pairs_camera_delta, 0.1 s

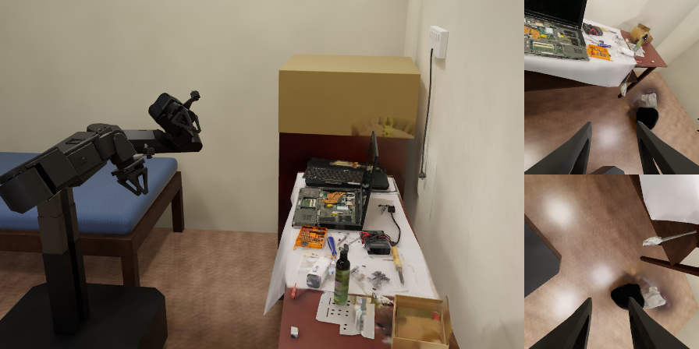R -365 51 1644, 42 87 26, 70 -12 -70, 36. L -245 -167 1969, 64 61 -46, -45 -19 -87, 44. Base. Camera 807, 0 -94 -34

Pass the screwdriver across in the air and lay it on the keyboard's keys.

R: position x=+0 y=+0 z=+0 grip=+1 | L: position x=+0 y=+0 z=+0 grip=+1 | base forward=+10 left=+1 turn_left=+0.0
